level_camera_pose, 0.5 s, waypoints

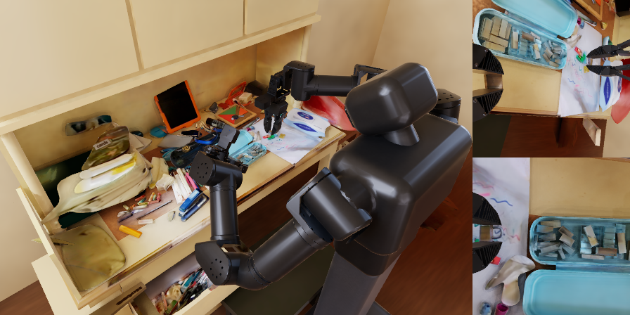R 149 856 1146, -8 99 -8, -74 -1 67, 20. L 24 836 905, 48 64 60, 78 0 -62, 18. Camera 930, 0 66 75, 100 0 0
R537714536492599492426499567020 L506709476548564560578500438018

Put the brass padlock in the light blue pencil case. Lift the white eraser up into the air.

R521722523484598487437500578006 L519707493560564548562500422004
